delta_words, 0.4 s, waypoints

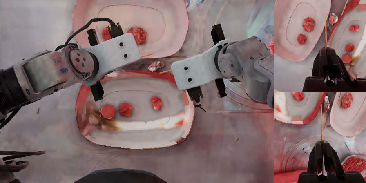R 125 743 138, -22 97 15, -30 -21 93, 2. L -51 749 134, 36 92 18, 35 5 -94, 2. Camera 851, 0 99 11, 100 0 0

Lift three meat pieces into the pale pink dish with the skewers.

R left 1 down 2 tipnear 1 cw 1 tipleft 1 close 2 L left 1 down 2 near 3 tipnear 1 close 2
